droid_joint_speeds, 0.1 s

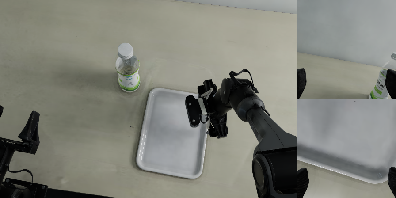R joints 17 109 -61 10 45 -101, 320 -178 53, 3 15 -99, 94 35 8, 100. L joints -4 1 1 0 3 -13, 186 289 241, 100 -9 2, -9 -97 24, 100. Camera 5 -55 953, 35 6 -93, 16 -99 0

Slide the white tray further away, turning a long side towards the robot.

[0.06, 0.19, -0.05, -0.16, -0.05, -0.01, 0.00, 0.00, 0.00, 0.00, 0.00, 0.00, 0.00, 0.00]
